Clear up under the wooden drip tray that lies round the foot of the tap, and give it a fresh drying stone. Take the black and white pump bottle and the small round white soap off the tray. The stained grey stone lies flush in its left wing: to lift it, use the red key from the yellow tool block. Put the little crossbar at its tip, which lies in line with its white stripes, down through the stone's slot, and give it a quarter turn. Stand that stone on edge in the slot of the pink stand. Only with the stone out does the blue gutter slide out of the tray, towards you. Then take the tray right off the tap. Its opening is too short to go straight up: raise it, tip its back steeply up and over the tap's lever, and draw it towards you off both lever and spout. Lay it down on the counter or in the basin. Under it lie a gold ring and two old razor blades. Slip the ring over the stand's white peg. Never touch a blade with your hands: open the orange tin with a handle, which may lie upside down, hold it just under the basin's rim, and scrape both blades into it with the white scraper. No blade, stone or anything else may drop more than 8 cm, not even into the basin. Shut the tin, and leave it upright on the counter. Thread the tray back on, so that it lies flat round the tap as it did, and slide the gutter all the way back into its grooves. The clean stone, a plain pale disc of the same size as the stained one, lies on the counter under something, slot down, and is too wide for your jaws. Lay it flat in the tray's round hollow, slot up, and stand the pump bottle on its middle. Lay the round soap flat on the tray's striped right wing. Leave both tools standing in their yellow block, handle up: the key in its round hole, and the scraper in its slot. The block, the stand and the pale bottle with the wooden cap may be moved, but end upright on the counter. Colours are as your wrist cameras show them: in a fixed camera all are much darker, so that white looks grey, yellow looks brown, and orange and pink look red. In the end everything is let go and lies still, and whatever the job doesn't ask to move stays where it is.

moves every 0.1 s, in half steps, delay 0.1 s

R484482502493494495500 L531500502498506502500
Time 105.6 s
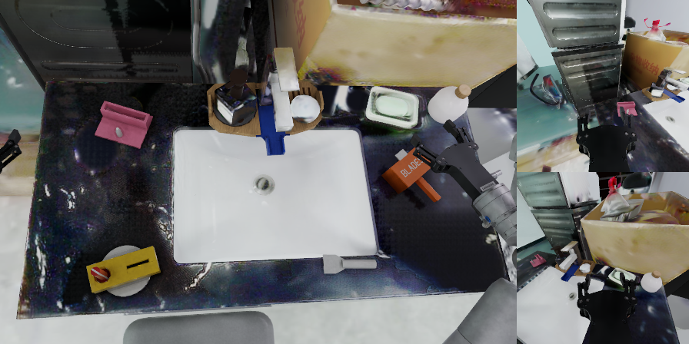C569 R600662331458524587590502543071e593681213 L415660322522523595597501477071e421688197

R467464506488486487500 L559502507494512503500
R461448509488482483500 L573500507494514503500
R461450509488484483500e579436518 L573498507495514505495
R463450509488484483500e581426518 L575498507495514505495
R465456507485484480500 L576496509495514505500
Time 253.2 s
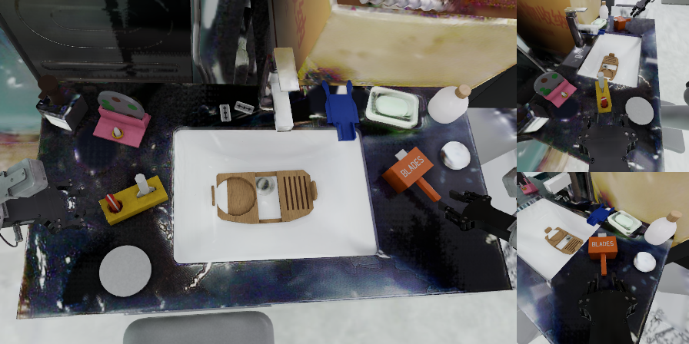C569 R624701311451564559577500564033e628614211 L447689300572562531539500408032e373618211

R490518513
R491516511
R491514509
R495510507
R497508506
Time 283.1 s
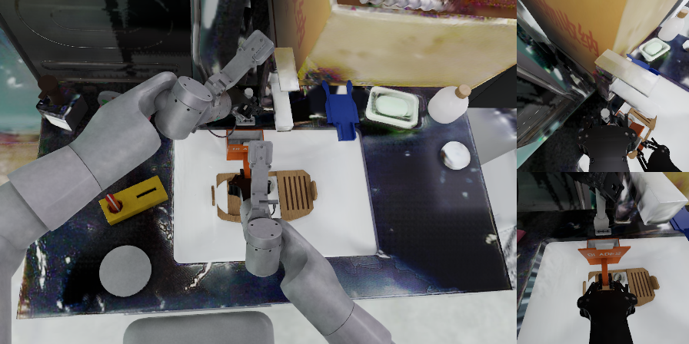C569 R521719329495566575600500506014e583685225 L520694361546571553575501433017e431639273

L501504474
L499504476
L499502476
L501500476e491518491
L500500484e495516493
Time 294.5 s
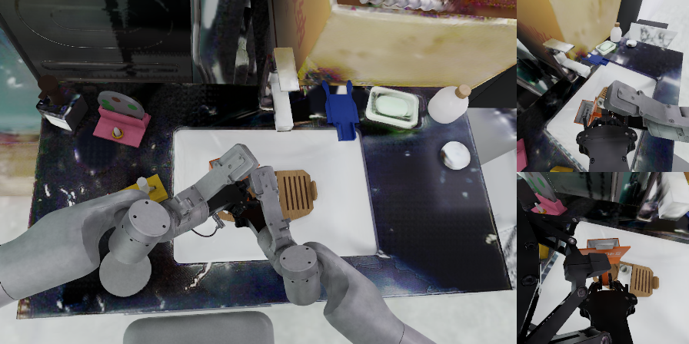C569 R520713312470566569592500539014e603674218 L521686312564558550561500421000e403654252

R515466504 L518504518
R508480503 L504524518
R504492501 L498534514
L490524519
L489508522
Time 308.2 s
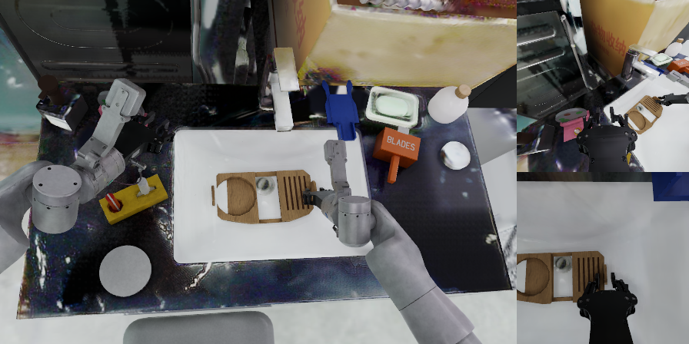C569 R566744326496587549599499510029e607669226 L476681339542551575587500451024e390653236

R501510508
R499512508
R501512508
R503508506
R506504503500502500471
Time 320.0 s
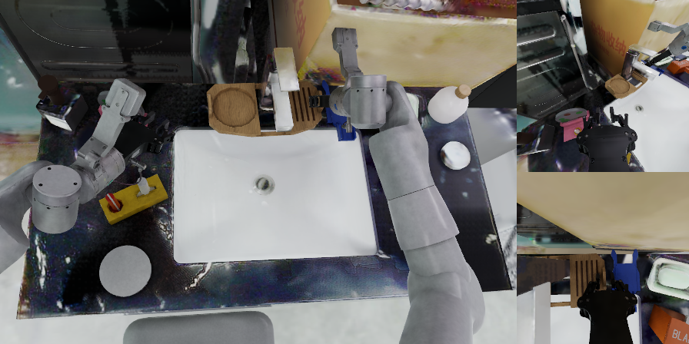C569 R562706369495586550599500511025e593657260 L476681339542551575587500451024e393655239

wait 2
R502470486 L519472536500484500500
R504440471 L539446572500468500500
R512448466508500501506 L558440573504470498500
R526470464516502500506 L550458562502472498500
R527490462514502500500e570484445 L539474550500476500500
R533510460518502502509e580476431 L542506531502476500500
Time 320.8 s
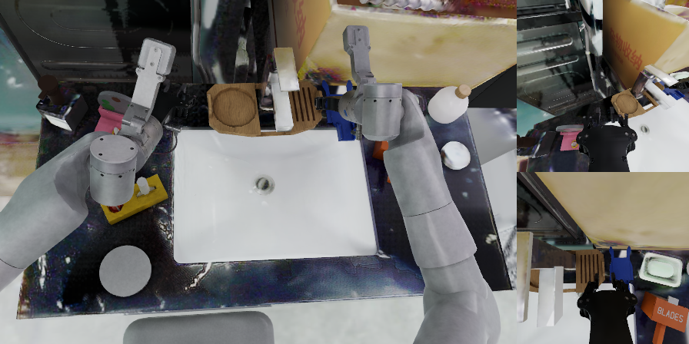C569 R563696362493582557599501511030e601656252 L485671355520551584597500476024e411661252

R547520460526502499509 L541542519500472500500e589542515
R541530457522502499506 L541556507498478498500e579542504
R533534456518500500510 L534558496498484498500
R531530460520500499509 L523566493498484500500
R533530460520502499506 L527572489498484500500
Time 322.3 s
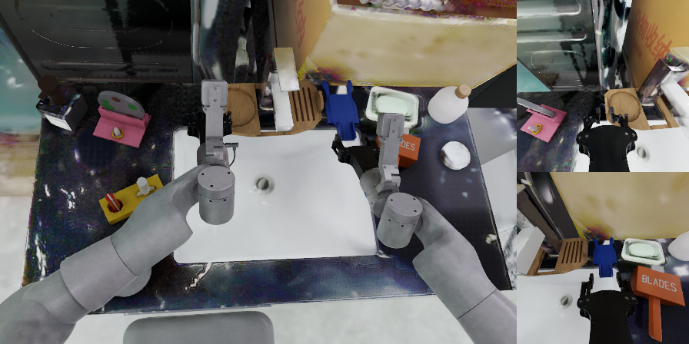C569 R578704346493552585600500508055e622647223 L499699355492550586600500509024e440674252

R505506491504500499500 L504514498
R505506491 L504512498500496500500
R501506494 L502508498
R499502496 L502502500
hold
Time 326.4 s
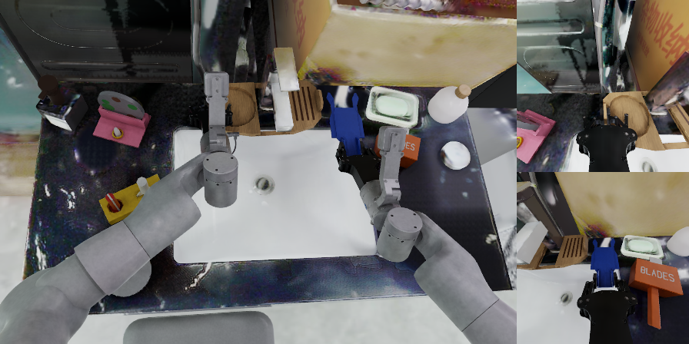C569 R578706339492550586600501509038e624641219 L499707364490551586599500511006e445670256

R509500428
R505500427
R500500423
R499504428
R482506436498494498490
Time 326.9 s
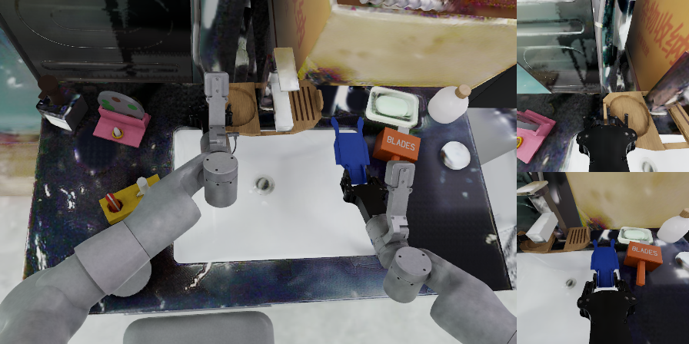C569 R579704321492550586600501509038e628626216 L499707364490551586599500511006e445670256

R462504440498490498490
R454502441498490500490
R444502455498490500490
R435504466498488500490
R428502473498486502490
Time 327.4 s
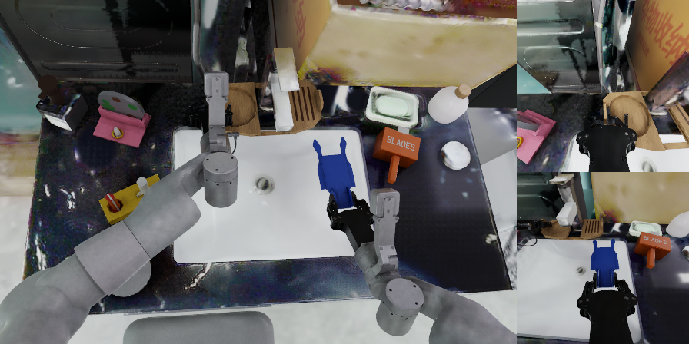C569 R566704310484550585598500518038e628622216 L499707364490551586599500511006e445670256

R455502481498492502490
R453502482498492502490
R441502477500490502490
R432500476499488504490
R454500484498492502490
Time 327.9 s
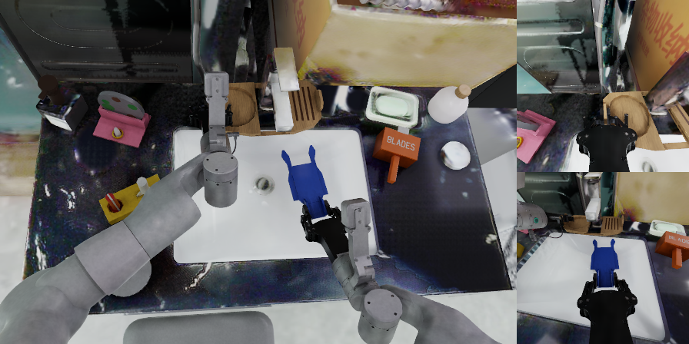C569 R552705304476551582596501528038e627630214 L499707364490551586599500511006e445670256

R462500501500494502490e492548483
R465504510e490558483
R471510508498498502490
R479506507
R488500516
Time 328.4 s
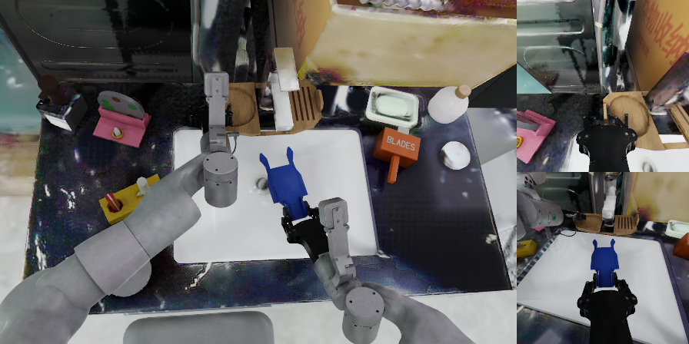C569 R544706305472551581595501532038e625639212 L499707364490551586599500511006e445670256

R494502517
R496502517
R498502514
R498502514
R498502514
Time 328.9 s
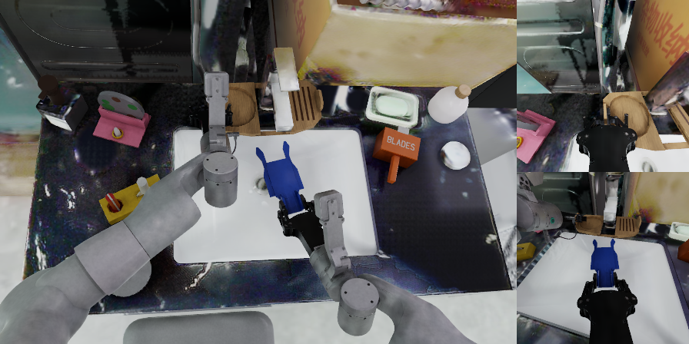C569 R543707309472551581595501532038e624644213 L499707364490551586599500511006e445670256

R498500512
R499500506
hold
hold
hold
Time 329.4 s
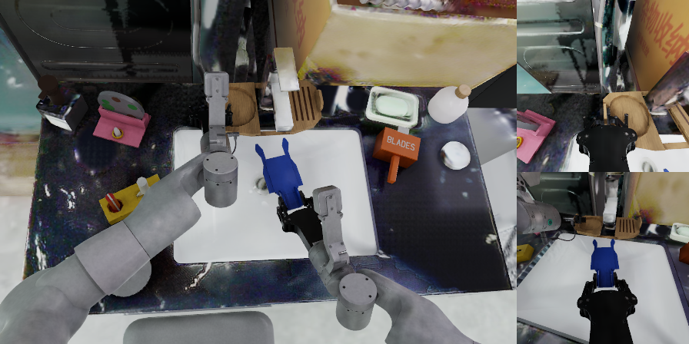C569 R543707311472551581595501532038e623646213 L499707364490551586599500511006e445670256

R497500508500498500508
R494500519
R495498523
R495498523
R498500514
R499504506
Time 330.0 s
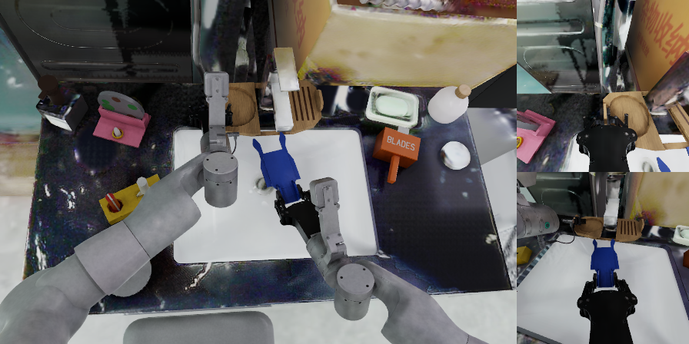C569 R542707315471551581595501533039e622649214 L499707364490551586599500511006e445670256

R500508500
R500508500
R504504501
R508504501
R512502500
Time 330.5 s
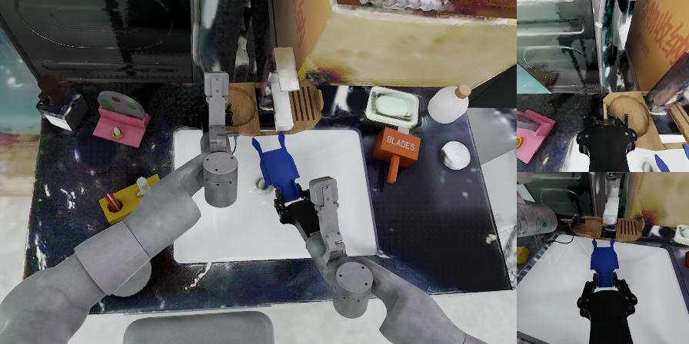C569 R542709315471551581594501533038e622649214 L499707364490551586599500511006e445670256

R516502500
R516502500
R516502500
R506502499500504500500
R496502501500508500500
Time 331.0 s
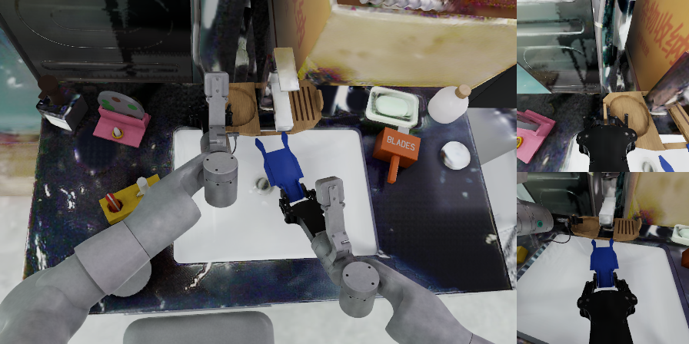C569 R545709316472550582595501532038e622648214 L499707364490551586599500511006e445670256

R486502500500510502500
R482500498498510502500
R482498498498512500500
R482498498500512500500
R478498499500510502500
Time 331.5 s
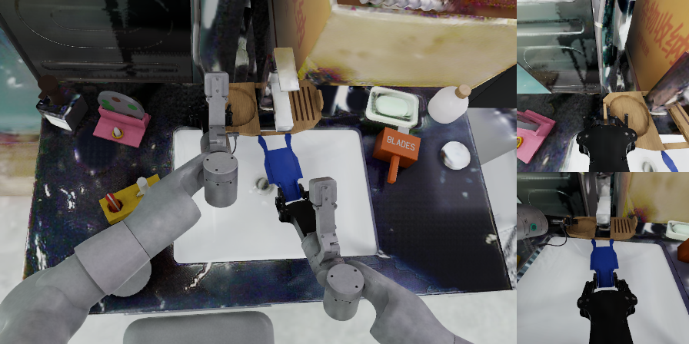C569 R543709316481551584598501522038e618656214 L499707364490551586599500511006e445670256

R478498501500510502500
R478498501500512502500
R478498501500512502500
R485498506500506502500
R493498511
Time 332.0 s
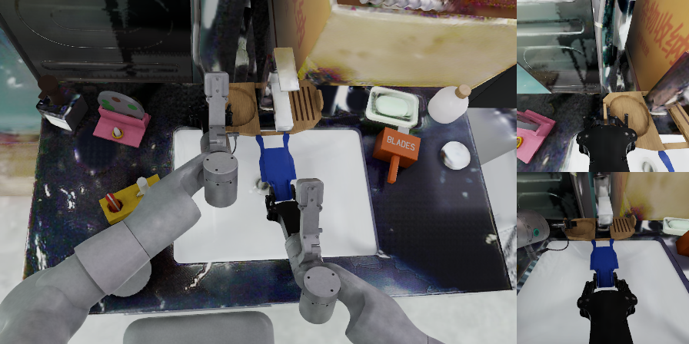C569 R538709316488551585599502513038e613664215 L498707364490551586599500511006e445670256

R498498512502500498500
R497496510
R497496510
R498496512
R496494513
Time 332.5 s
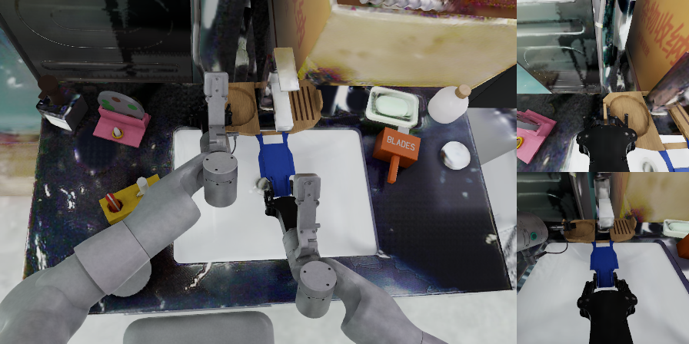C569 R538709319489551586599500513038e611666216 L498707364490551586599500511006e445670256

R496494513
R497494508
R499496504
hold
hold
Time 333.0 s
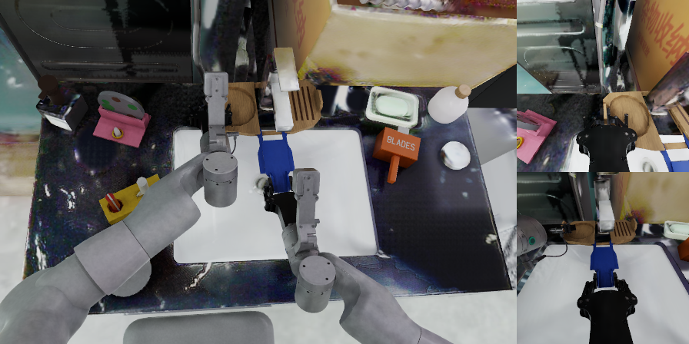C569 R538709320489551586599500513038e610667217 L498707364490551586599500511006e445670256

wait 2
R497498510
R499498522 L504500501
R499498526 L504500501
R499498526 L506500501
R498500529
R498498531
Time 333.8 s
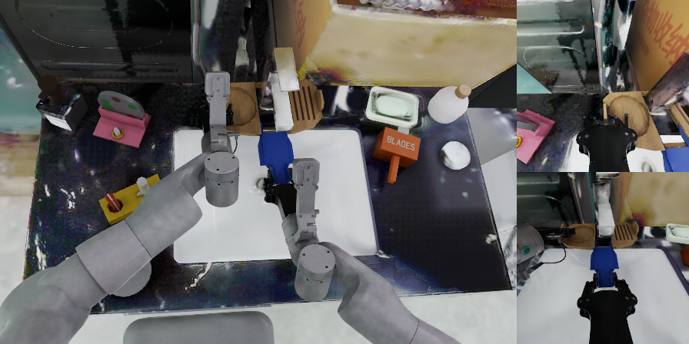C569 R538709326489551586599500513038e608668220 L499707364490551585599500511006e445670257

R496498533
R496498535 Le493490509
R496498531 Le491488511
R493498525
R495500521
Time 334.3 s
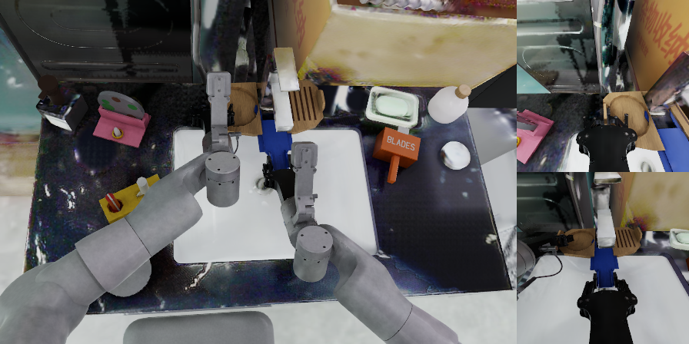C569 R538708334489550586599500512038e606670224 L500707364490551585599500511006e445669258

R496500513
R497500508
R495502509
R496502513
R496500513
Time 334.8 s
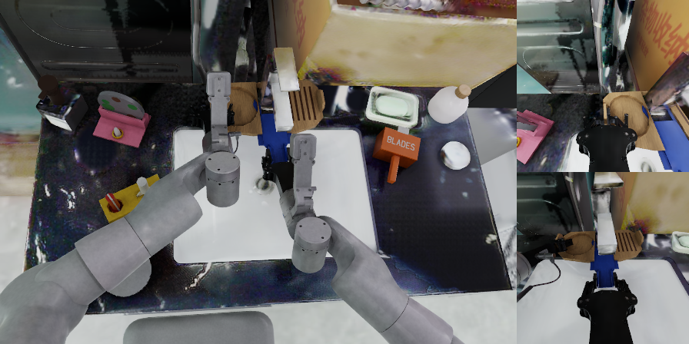C569 R537708337489550586599500512038e604671226 L500707364490551586599500511006e445668258

R496500513
R497502506 Le493492507
Le493492507
hold
hold
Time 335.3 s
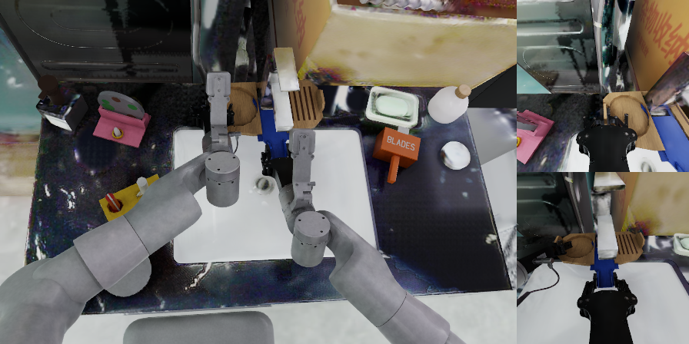C569 R537708339489550586599500512038e603671228 L500707364490551586599500511006e444667259

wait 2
R499502504500498498506
R497502508
R497500510
R498500512
R498500512
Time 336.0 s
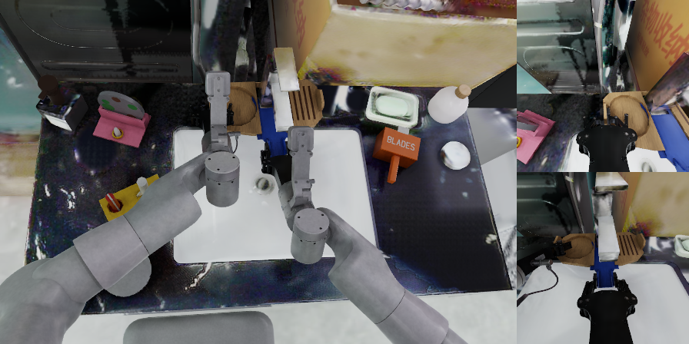C569 R537708341489550586599500513038e603672229 L499707364490551586599500512006e444667259

R498500512
R498500512
R498500512
R499498510
R501498506
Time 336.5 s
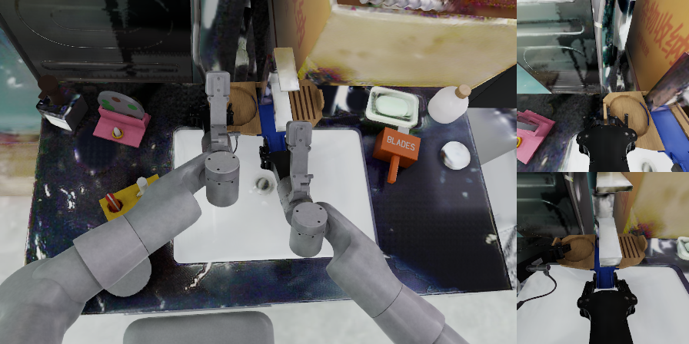C569 R536709343489551585599499513039e601672231 L499707364490551586599500512006e444667259

R501496504
R501496504
R501496504
R501496504
R501496504
R501496504
R501496504
R501496504
R501496504
R501496504
R501496504
R501496504
R501496504
R501496504500502502518 L500500500500500500519
R501496504500502502518 L500500500500500500519
R502498502500500500513 L498500500500500500515
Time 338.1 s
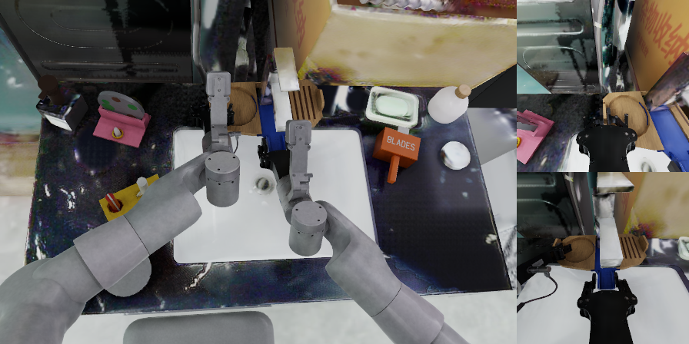C569 R535709343488551585599500514053e601672231 L500706364491551586599500511021e444667259

R504498503 L494502501
R506498503 L494502501
R506498503 L492502501
R506500501 L492502501
R506500501 L496502501
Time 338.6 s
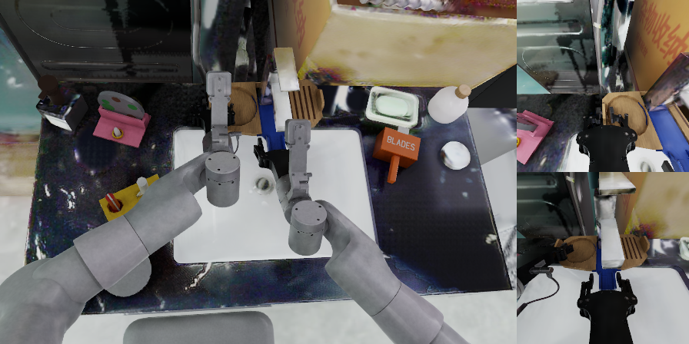C569 R535708344488551585599500514055e601672231 L500706364491551586599500511023e444667259

R506500501
R506500501
R506500501
R506500501
R506500501
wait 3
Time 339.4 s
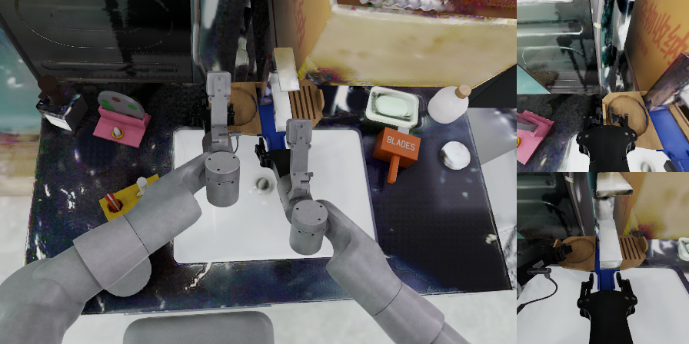C569 R536708344488551585599500514055e602672230 L500707364491551586599500511023e443668259

hold
R503482477 L500486482
R506464453 L504470465
R503468459 L506474471
R494474454500496500500 L506474471
R487470443498492498500 L503468463
R486478453498492498500 L506472471
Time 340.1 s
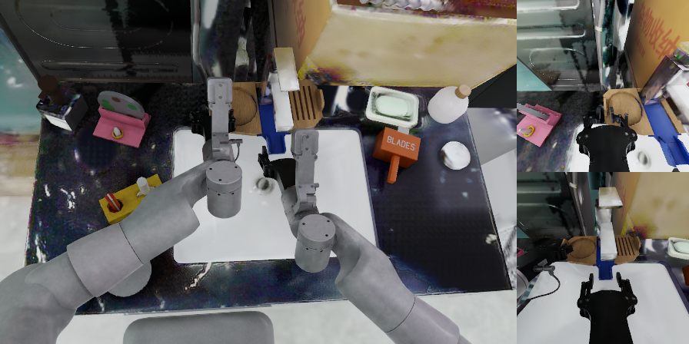C569 R535700333487551585599500516055e606669226 L500700356490551586599501511023e439669257

R471490461498486498500 L490476483502512500505
R450500458496478497500 L474474489500522500505
R437502451496474497500e499504494 L463470491500524500500e423500480
R462500471498484498500e495506493 L477476495502514500500e460504483
R460500469496484499496 L479478493502514500506
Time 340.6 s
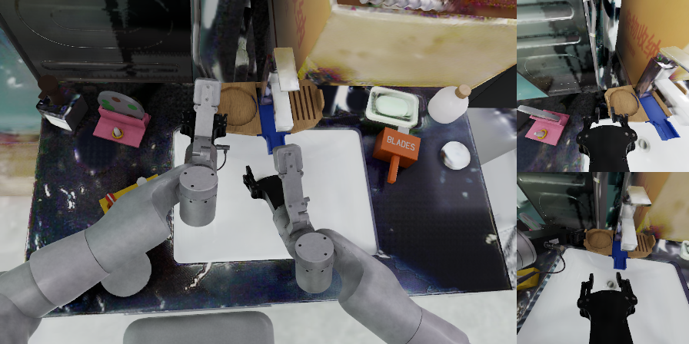C569 R526699323476554580595498530055e608667225 L495694353502550586600501498028e426668254

R449500460496478497500 L478472489500522500506
R436498454496474499500 L461466491500524500500
R460496473498484498500 L475474495502514500500
R462496473500484498500 L467474494502514500505
R447496462498478498500 L464470486500524498505
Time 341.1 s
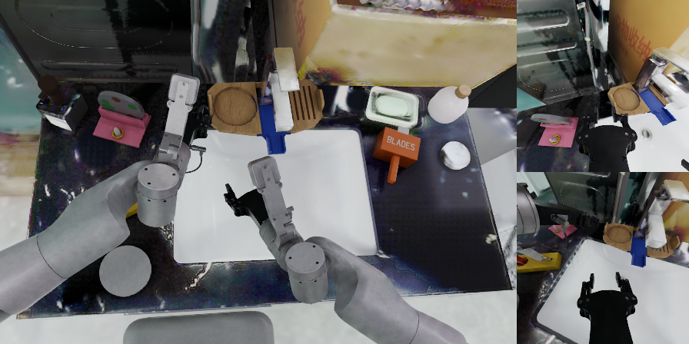C569 R515700315464558574589496546052e608668226 L491690350518551584598500479035e413665250

R438498453496474497500 L442464489502524500500
R461494475498486498500 L465474494502512502500e457482477
R460494473498486498495 L457482493502508502500e462488473
R449498462498478498495 L448482484500512500500
R436496456496474499500 L422482486500510502500
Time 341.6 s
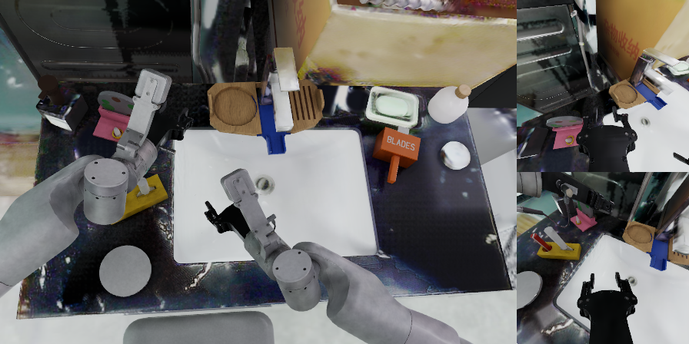C569 R503701305454562564579496561048e606669228 L478684347530551581594500465038e399659243

R458496473498484498500e483514510 L450486490502508500500
R456492471498484500500e481514510 L450492490
R449496460496478499500 L440494485
R438496453496474499500 L424494485
R456494473500484498500 L450496490
